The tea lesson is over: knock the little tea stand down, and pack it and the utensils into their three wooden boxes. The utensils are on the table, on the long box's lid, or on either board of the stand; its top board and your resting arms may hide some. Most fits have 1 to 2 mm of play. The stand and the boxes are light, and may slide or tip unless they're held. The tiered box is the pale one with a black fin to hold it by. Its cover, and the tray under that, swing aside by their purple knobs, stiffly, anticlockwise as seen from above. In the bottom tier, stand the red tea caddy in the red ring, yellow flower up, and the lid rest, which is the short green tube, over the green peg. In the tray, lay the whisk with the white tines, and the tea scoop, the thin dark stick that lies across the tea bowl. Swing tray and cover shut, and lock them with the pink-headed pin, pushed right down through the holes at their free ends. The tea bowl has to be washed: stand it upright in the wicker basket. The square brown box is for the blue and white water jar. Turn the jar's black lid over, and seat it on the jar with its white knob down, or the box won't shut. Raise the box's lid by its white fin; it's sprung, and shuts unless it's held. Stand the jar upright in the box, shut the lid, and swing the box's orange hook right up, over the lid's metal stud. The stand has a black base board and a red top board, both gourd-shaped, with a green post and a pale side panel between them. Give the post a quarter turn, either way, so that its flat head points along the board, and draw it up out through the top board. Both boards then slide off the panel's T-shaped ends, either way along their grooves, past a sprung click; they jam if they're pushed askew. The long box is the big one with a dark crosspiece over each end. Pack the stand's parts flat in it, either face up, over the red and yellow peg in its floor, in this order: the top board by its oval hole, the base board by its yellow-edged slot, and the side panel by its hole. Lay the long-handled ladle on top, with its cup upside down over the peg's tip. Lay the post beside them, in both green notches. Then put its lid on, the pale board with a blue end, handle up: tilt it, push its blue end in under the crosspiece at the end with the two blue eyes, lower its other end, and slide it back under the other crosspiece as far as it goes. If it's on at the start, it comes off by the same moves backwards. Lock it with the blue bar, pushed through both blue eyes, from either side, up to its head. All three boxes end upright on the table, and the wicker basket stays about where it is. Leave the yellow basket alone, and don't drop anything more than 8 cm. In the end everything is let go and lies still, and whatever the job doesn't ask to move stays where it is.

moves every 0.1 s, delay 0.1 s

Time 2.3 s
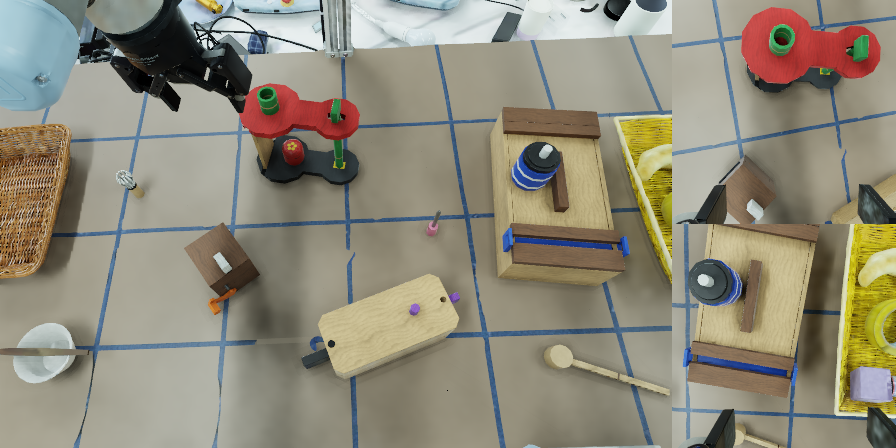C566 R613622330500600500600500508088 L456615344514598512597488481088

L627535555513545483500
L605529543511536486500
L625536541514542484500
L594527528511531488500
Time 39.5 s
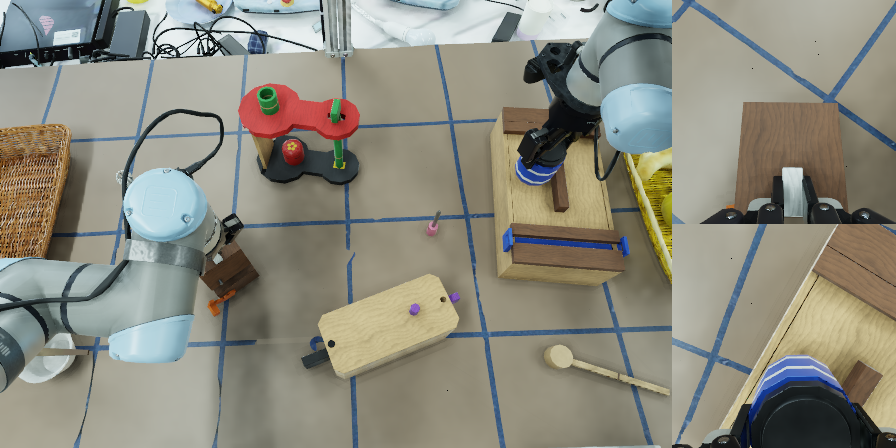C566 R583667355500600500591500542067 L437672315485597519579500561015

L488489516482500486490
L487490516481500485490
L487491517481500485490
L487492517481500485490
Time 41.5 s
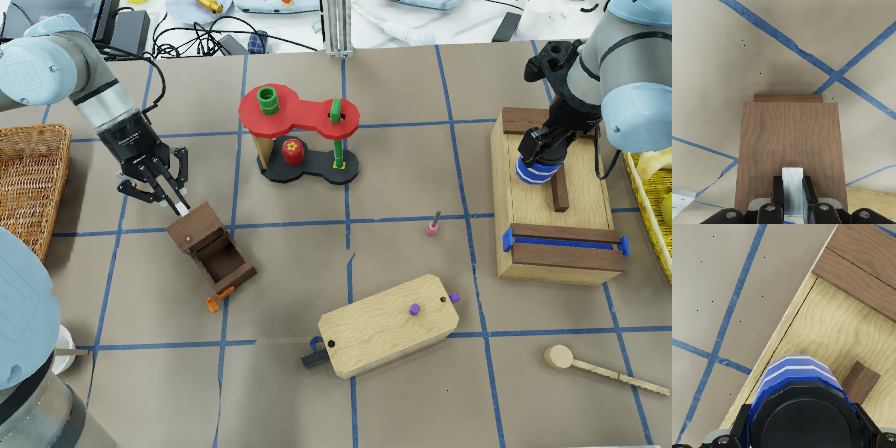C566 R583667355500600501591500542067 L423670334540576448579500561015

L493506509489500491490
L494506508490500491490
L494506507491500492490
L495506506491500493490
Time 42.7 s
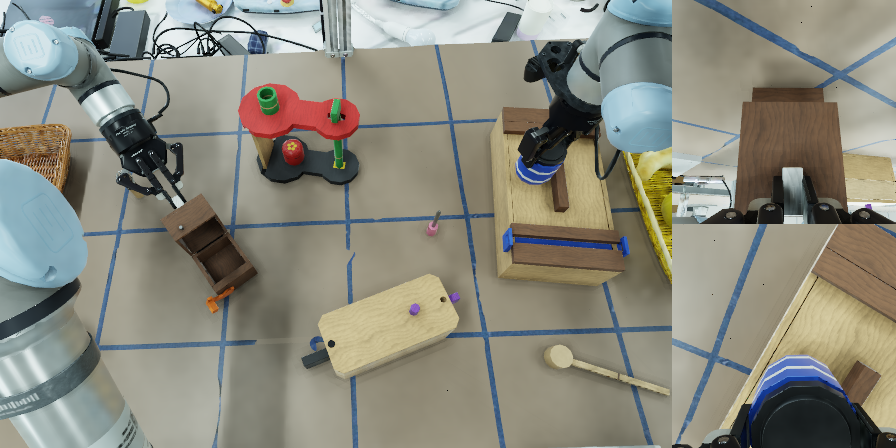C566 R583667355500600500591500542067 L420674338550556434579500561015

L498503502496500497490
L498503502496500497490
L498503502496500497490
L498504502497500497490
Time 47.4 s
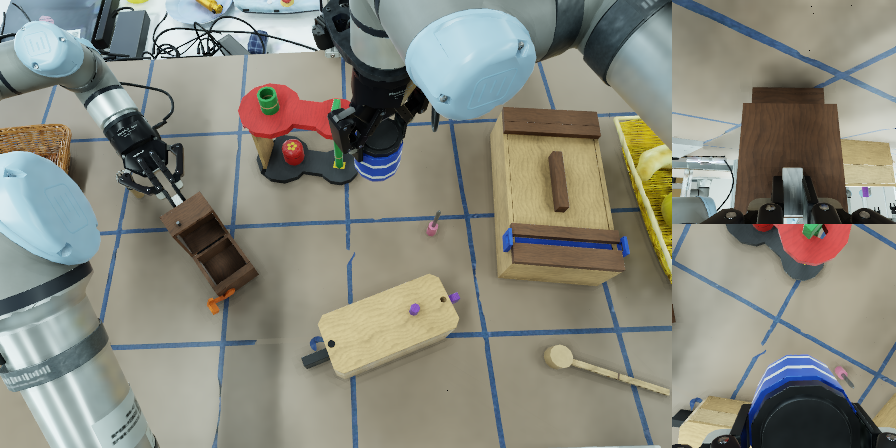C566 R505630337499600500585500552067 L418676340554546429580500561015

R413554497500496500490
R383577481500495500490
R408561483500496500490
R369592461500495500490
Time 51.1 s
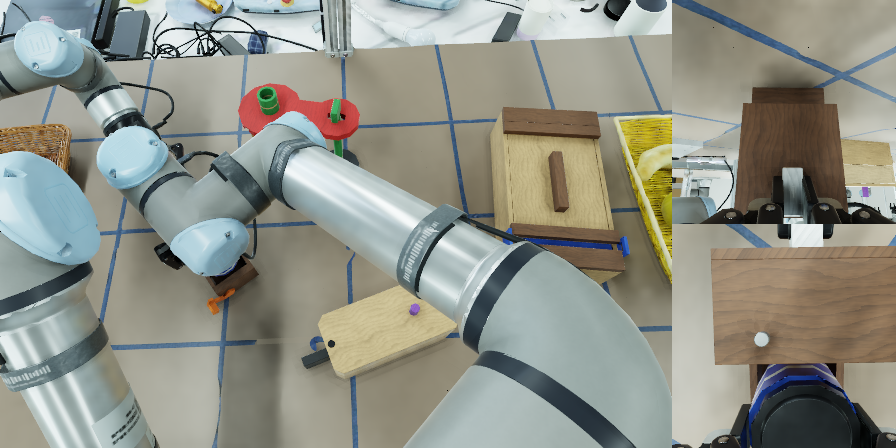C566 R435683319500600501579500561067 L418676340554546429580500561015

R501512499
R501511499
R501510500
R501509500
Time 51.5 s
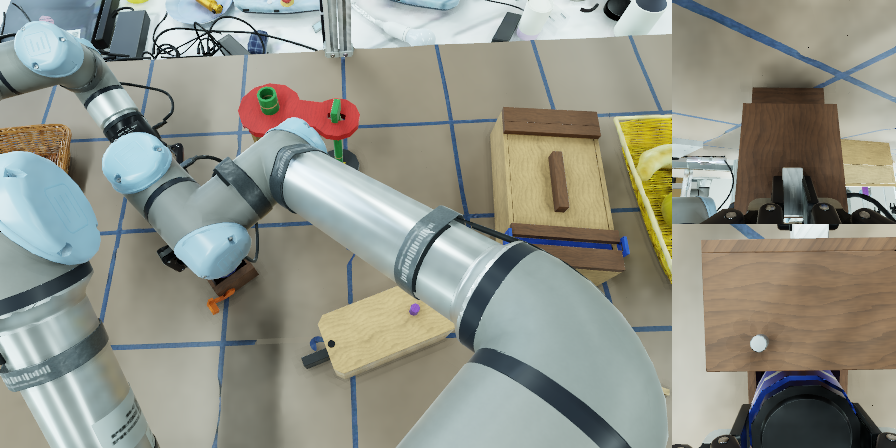C566 R435686319500600501579500561067 L418676340554546429580500561015

R501509500
R501508500
R501507499
R501506499
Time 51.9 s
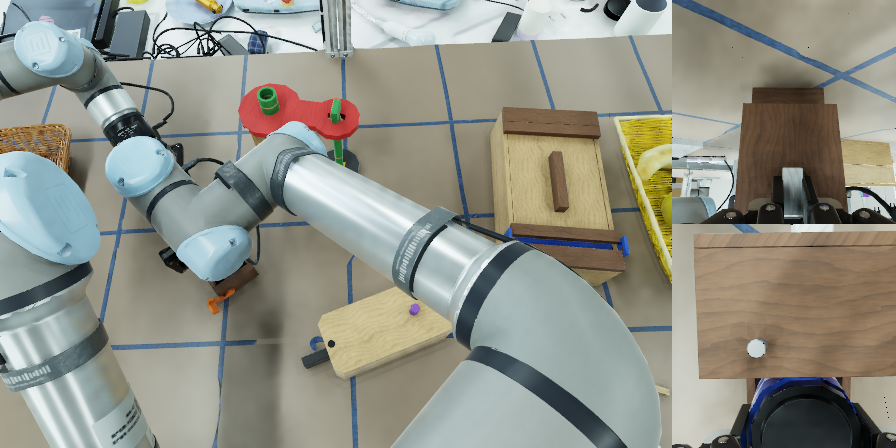C566 R435687319500600501579500561067 L418676340554546429580500561015

R501506499
R501506500
R501506500
R501506500
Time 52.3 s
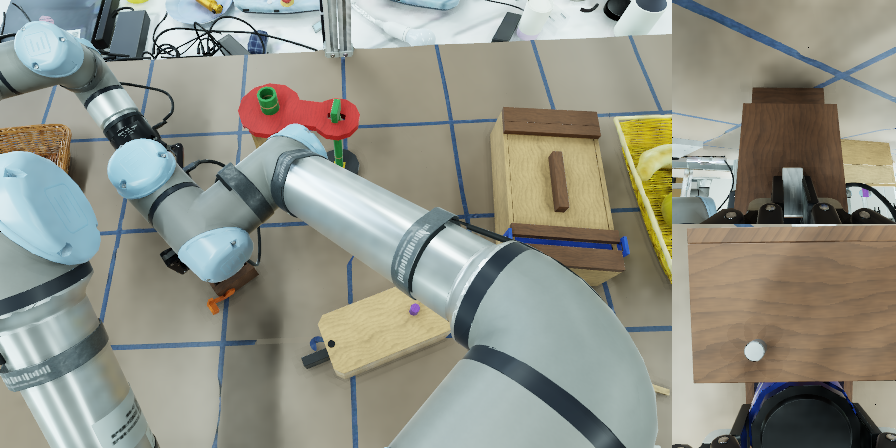C566 R435689319500600501579500561067 L418676340554546429580500561015

R501505500
R501505500
R501505499
R501505499
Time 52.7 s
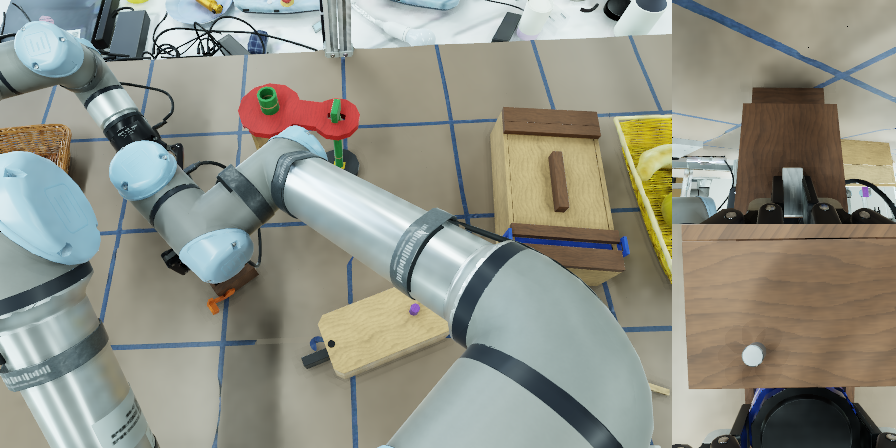C566 R435690319500600501579500561067 L418676340554546429580500561015

R501506499
R501505500
R501504500
R501503500
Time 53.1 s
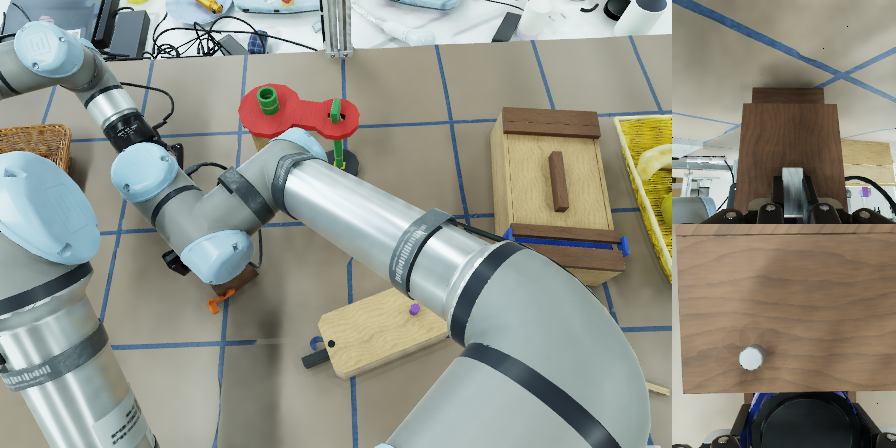C566 R435691319500600501579500561067 L418676340554546429580500561015

R501502500
R501501499
R501501499
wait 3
R501501500500500500514
R501501500500500500510
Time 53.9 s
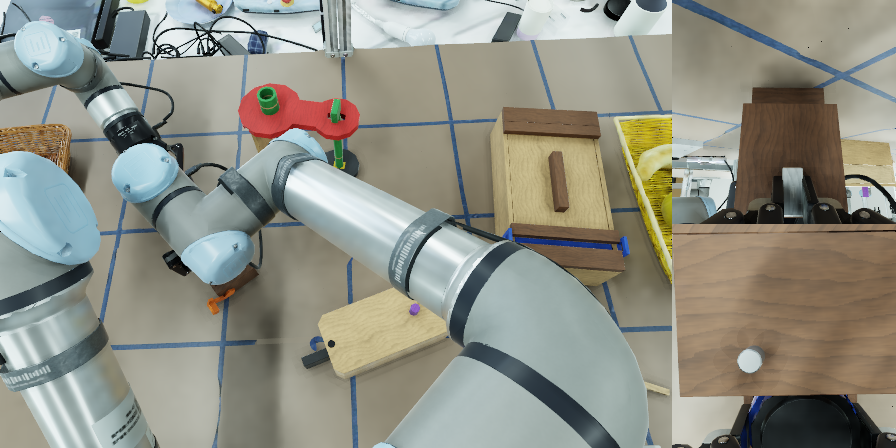C566 R435691319500600501579500561067 L418676340554546429580500561015

R501501500500500500510
R501501499500500500510
R501490499500500500508
R501480499
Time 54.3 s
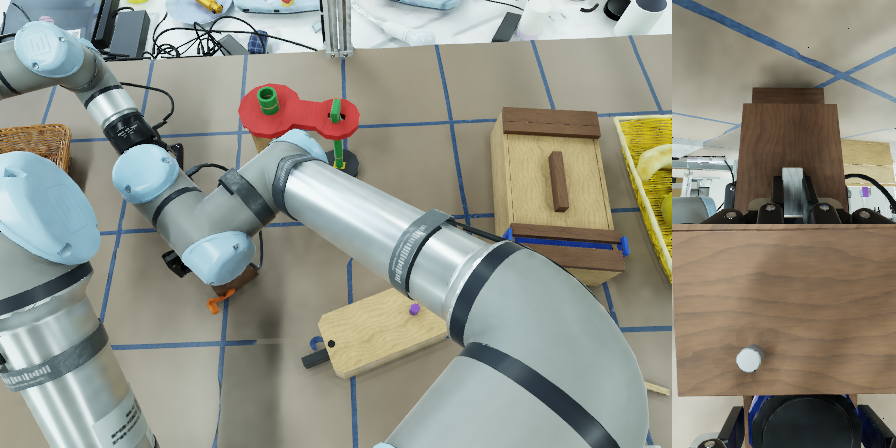C566 R435691319500600501579500561077 L418676340554546429580500561015

R501470500
R500461500
R500467501
R500476500
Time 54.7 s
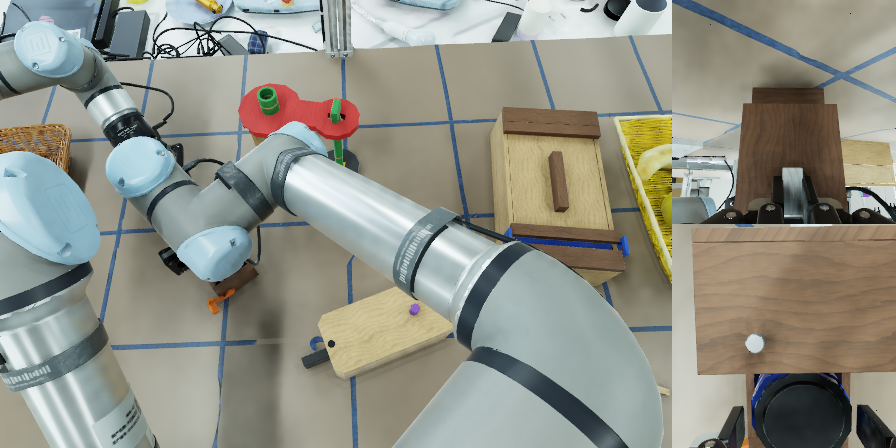C566 R435686318500600500579500561077 L418676340554546429580500561015

R500485500
R500491500
R500494500
R499495500
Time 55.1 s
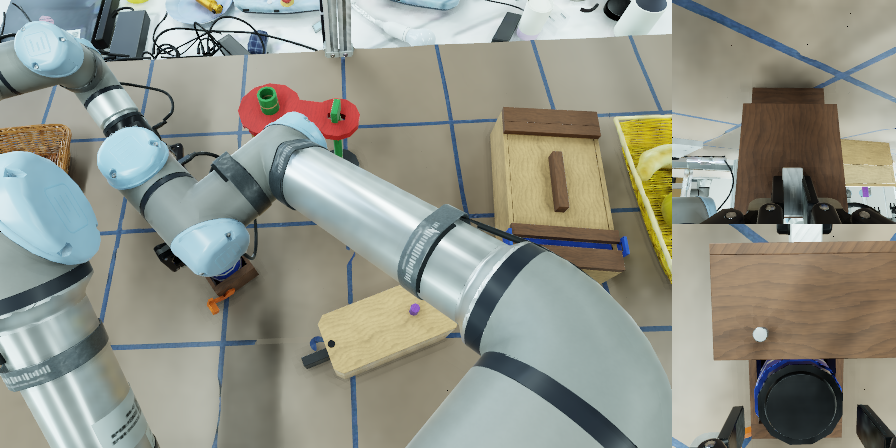C566 R436682318500600500579500561077 L418676340554546429580500561015

R499496501
R499497501
hold
hold
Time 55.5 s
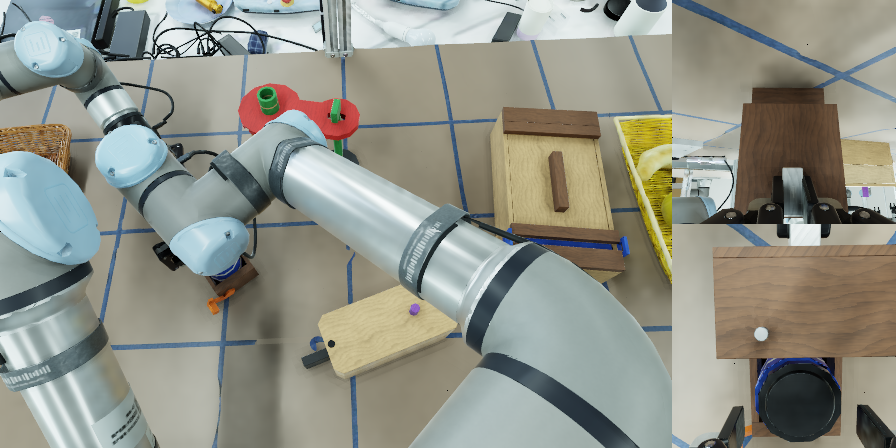C566 R435681319500600501579500561077 L418676340554546429580500561015

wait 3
R511496507
R540485527
R584469551
R635454572
R619460561
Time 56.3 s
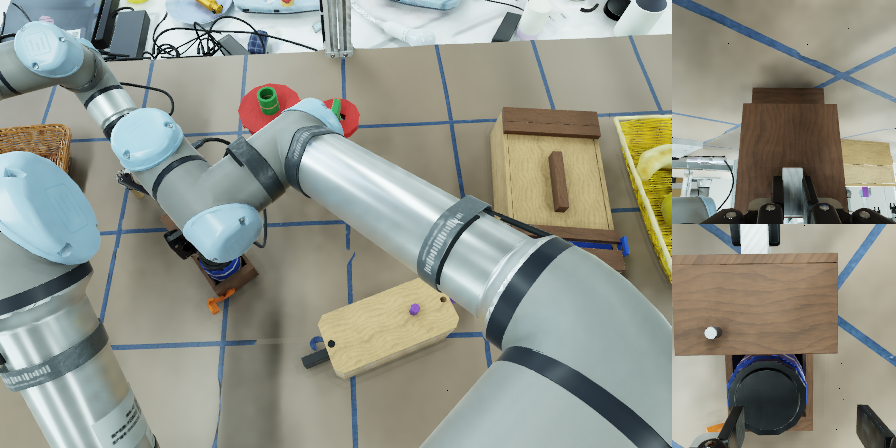C566 R444677325500600501579500561077 L418676340554546429580500561015

R591471543
R616466542
R650459542
R631464534
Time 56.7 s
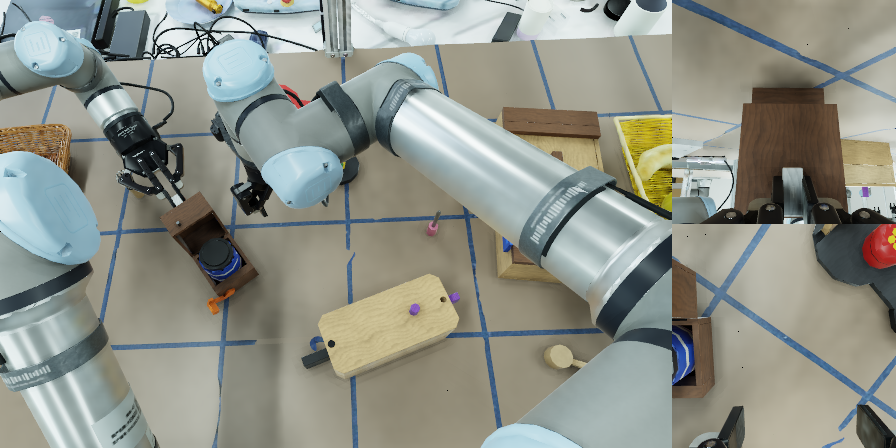C566 R471668339500600501579500561077 L418676340554546429580500561015

R600473523
R614472515
R628471508
R609476504
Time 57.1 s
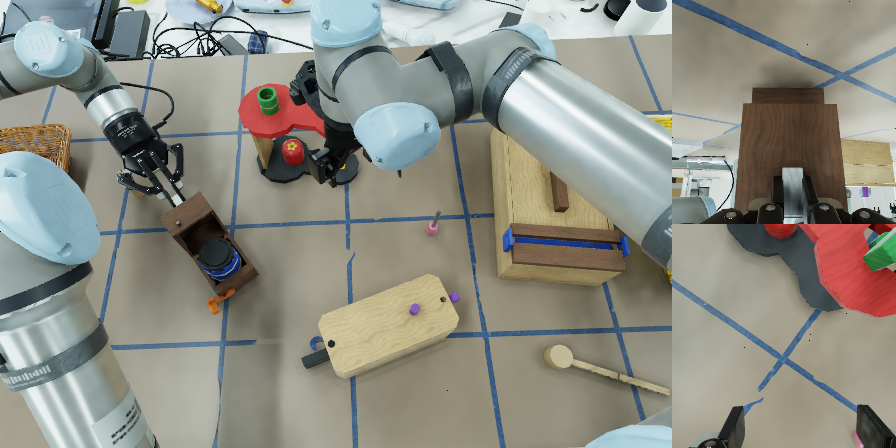C566 R501659346500600501579500561077 L418676340554546429580500561015

R609477498
R586483494
R561489494
R538494495
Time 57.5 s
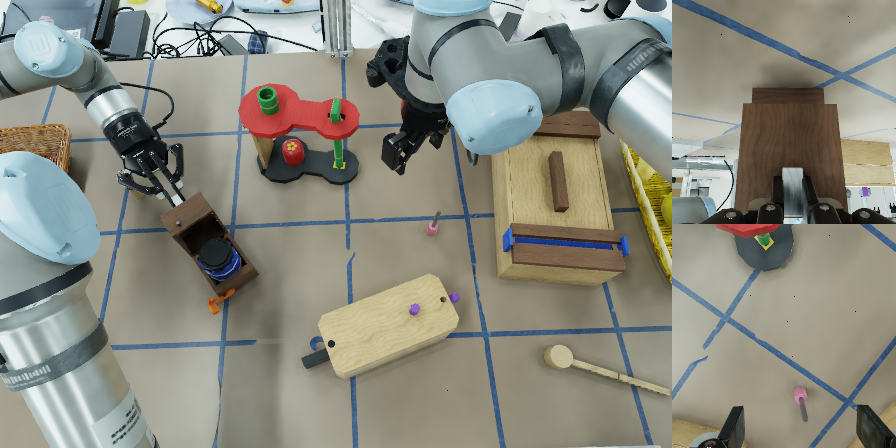C566 R527653347500600501579499561077 L418676340554546429579500561015

R521498497
R510500498
R504501499
hold
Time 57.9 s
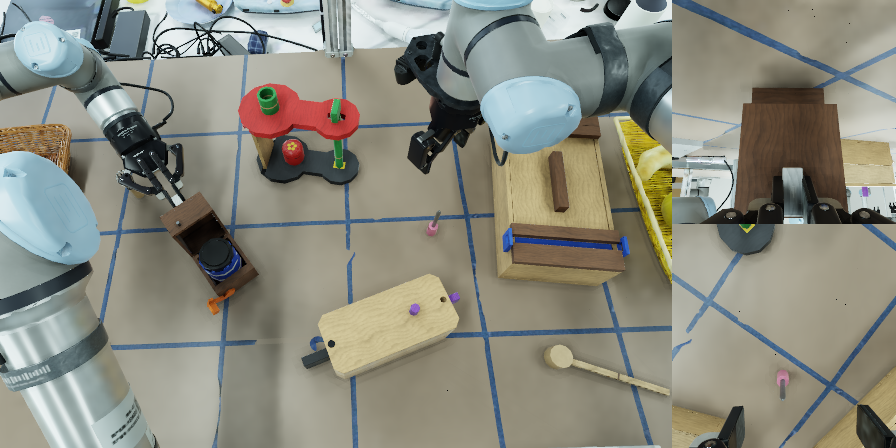C566 R535652346500600501579500561077 L418676340554545429579500561015

R498501500
R497501500
R497501500
R497501500
R498501500
R498501500
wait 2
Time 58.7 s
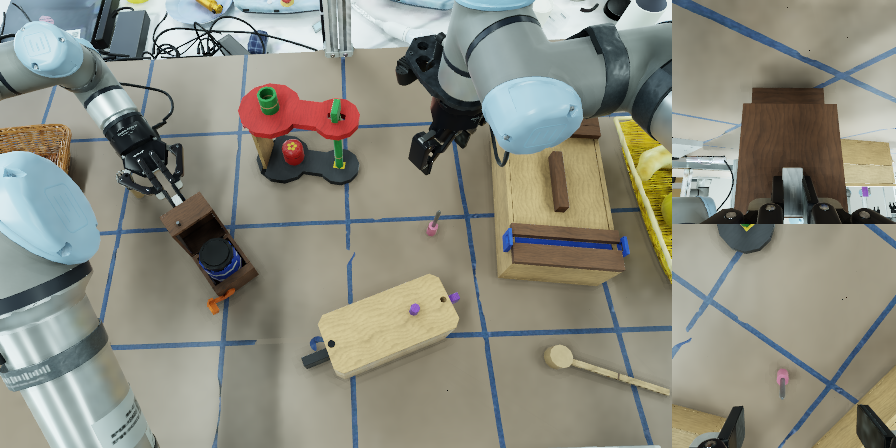C566 R535652346500600501579500561077 L418676340554546429579500561015

hold
L501495498505500503490
L503491496509500507490
L505487493514500510490
L507485491516500512490
L509485489518500513490
L510486487518500514490
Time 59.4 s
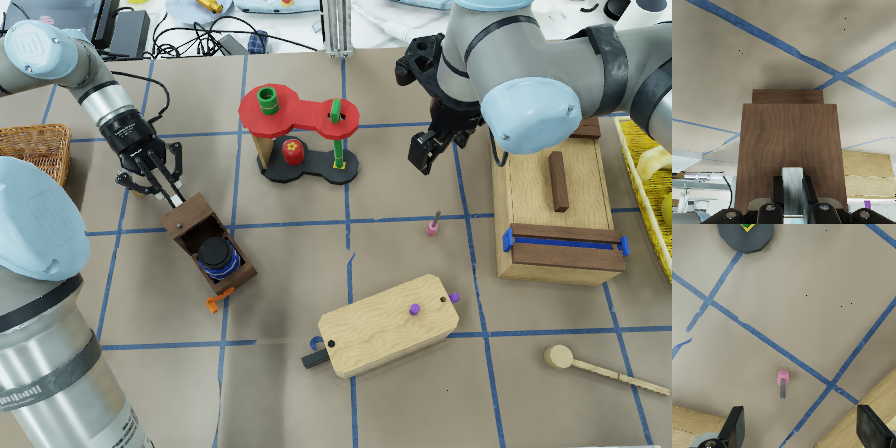C566 R535652346500600501579500561077 L419674339550556434579500561015

L511487486519500514490
L512488485519500514490
L513489484519500514490
L513490484519500515490
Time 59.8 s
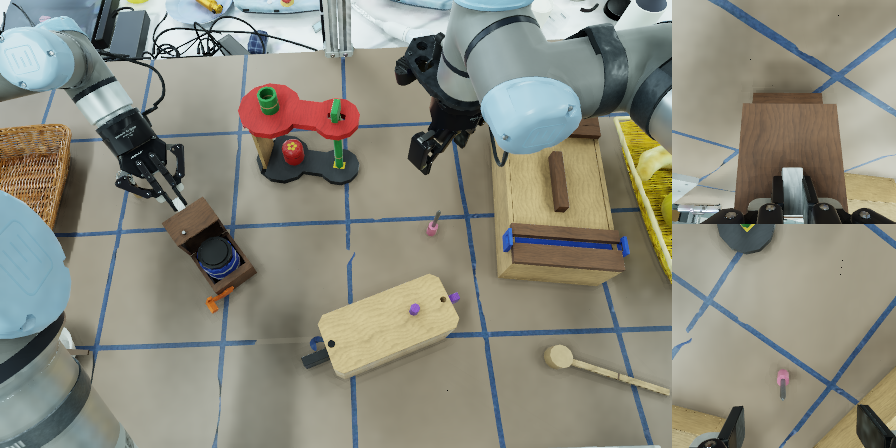C566 R535652346500600501579500561077 L421671336543571444579500561015

L513492483519500515490
L514493483519500515490
L514494483519500514490
L514495483519500514490
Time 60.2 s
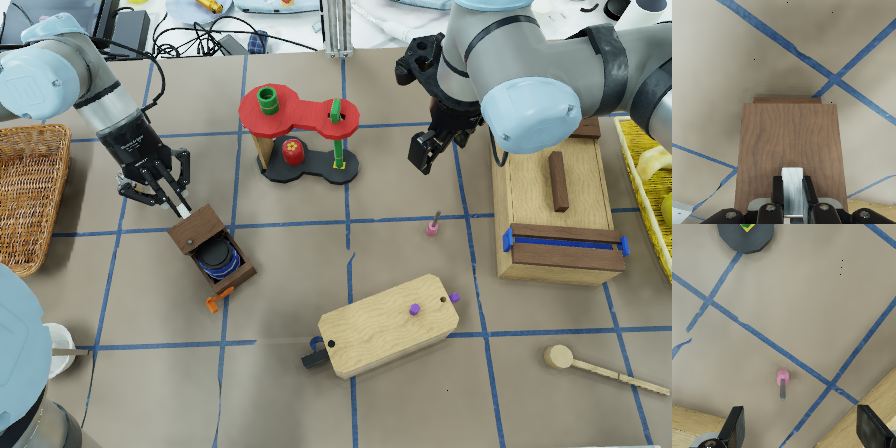C566 R535652346500600501579500561077 L424669332533584456579500561015

L514496482519500514490
L514497482519500514490
L514498482519500514490
L514500482519499514490
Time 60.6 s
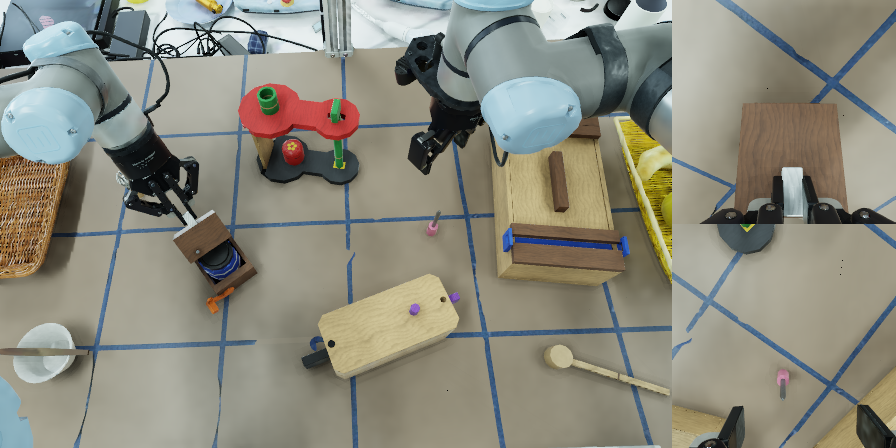C566 R535652346500600501579500561077 L428668328522593470579500561015

L514501482519499514490
L514502482519499514490
L514503483519500514490
L513503483519500514490
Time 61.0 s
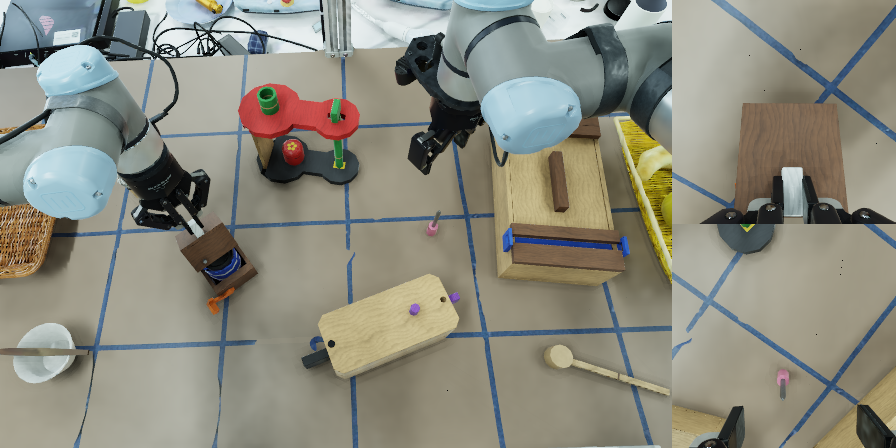C566 R535652346500600501579500561077 L431668324511598485579500561015

L513504483519500514490
L513505483520500514490
L513507483520500515490
L513508483520500515490
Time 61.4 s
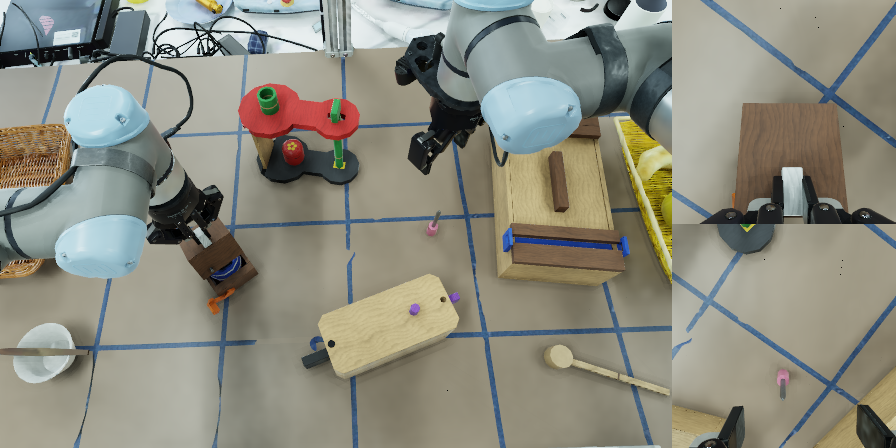C566 R535652346500600501579500561077 L434669320499600501579500561015

L512509484519500514490
L512511485519500514490
L511513485519500514490
L511514486519500514490
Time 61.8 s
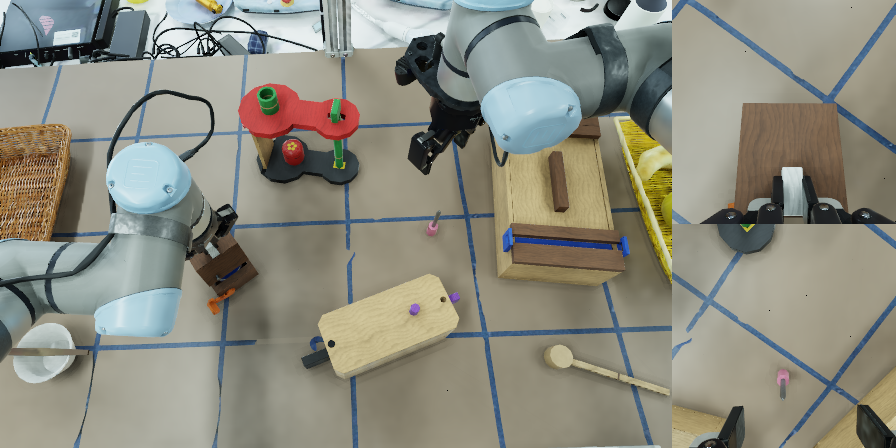C566 R535652346500600501579500561077 L437672317486598517579500561015

L510515487519500514490
L509516487519500514490
L507512490515500511490
L505508493510500507490
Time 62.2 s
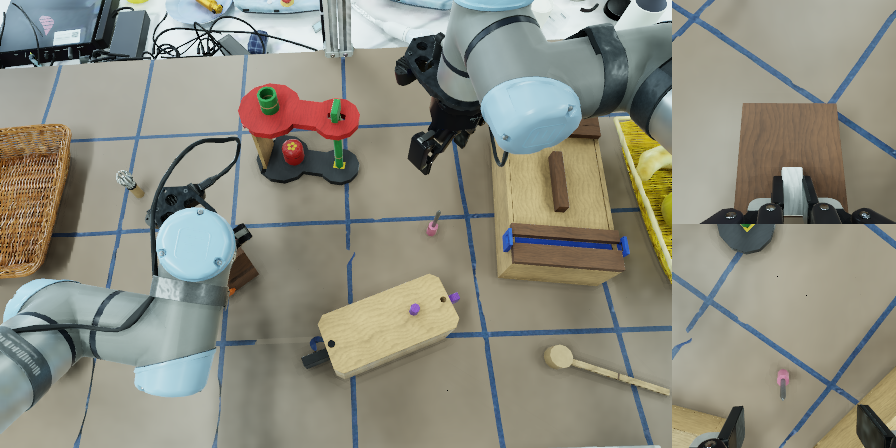C566 R535652346500600501579500561077 L439675314475591532579500561015

L503505495506500504490
L502503497503500502490
L501502498501500501519
L501501499501500500519
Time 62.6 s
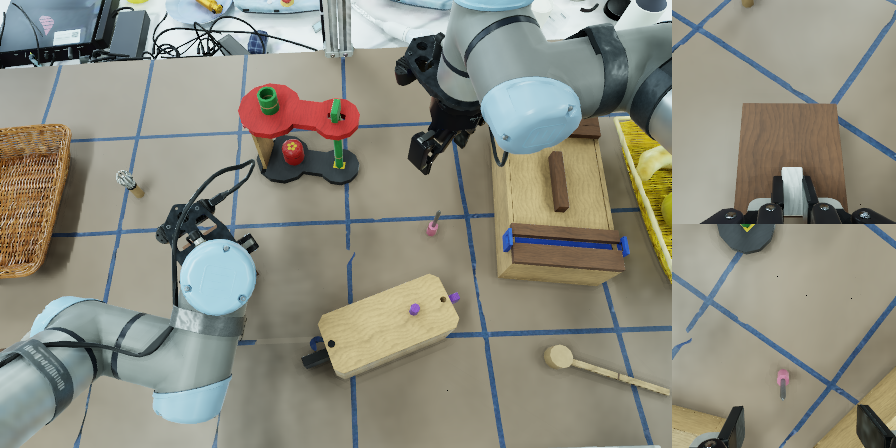C566 R535652346500600501579500561077 L440677313471588538579500561015

L500501499500500500519
L500501499500500500519
L500501499500500500509
hold
